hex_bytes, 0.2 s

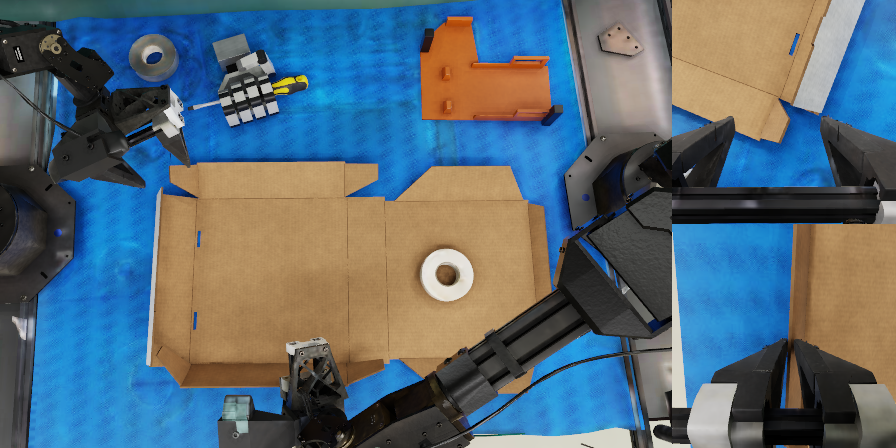R -57 715 -68, -39 90 21, -6 -25 97, 4. L -236 673 217, 33 87 -37, -92 20 -35, 61. Camera 771, 0 98 21, 100 0 0

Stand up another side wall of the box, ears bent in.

80C8167EA97D81C8A4FFF7E67FC8328077B6818000
